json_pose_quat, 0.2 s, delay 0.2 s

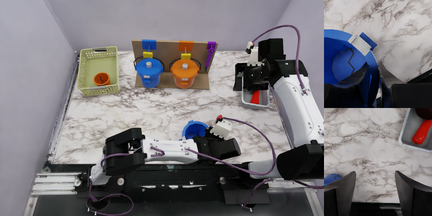R 328 -295 242, 55 1 -83, 3 -100 0, 66. L 155 -170 93, 69 -36 -62, -48 -88 -2, 15. Camera -109 44 852, 49 -1 -87, -1 -100 0
{"right": {"position": [0.328, -0.295, 0.242], "rotation": [0.002, -0.958, -0.013, -0.288], "gripper": 0.066}, "left": {"position": [0.155, -0.170, 0.093], "rotation": [0.098, 0.872, -0.225, 0.424], "gripper": 0.015}}

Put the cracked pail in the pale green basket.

{"left": {"position": [0.154, -0.167, 0.116], "rotation": [0.100, 0.872, -0.225, 0.423], "gripper": 0.000}}
